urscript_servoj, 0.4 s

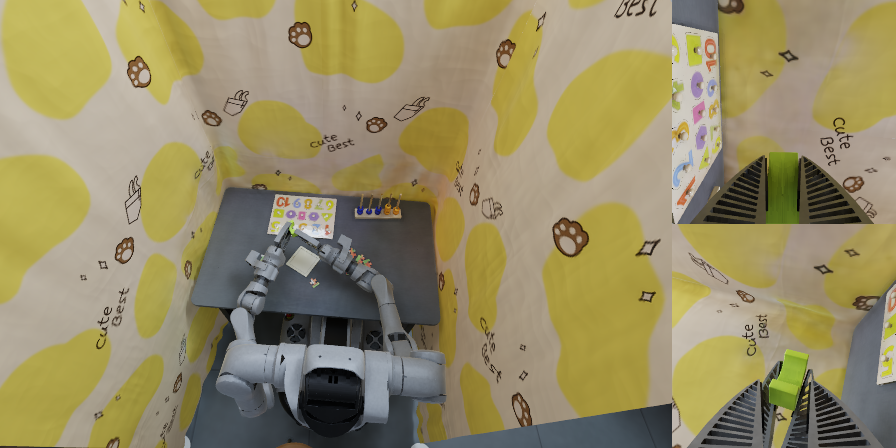R joints -73 1 -12 -72 62 -44 35, 564 182 163, 44 88 17, 31 2 -95, 46. L joints 102 -4 -22 -108 -99 39 1, 590 227 162, 96 -28 5, -2 10 99, 31. Camera -159 3 1384, 54 2 -84, 8 -100 2
servoj([-1.2736, 0.0182, -0.2026, -1.2585, 1.0896, -0.7721, 0.6173]) # right
rq_move(156) # right
servoj([1.7748, -0.0764, -0.3924, -1.8771, -1.7325, 0.6842, 0.0191]) # left
rq_move(188) # left

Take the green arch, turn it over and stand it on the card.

servoj([-1.3599, -0.0360, -0.1601, -1.3784, 1.1212, -0.8138, 0.6036]) # right
rq_move(154) # right
servoj([1.7738, 0.0027, -0.4087, -1.8686, -1.6960, 0.7231, -0.0102]) # left
rq_move(202) # left
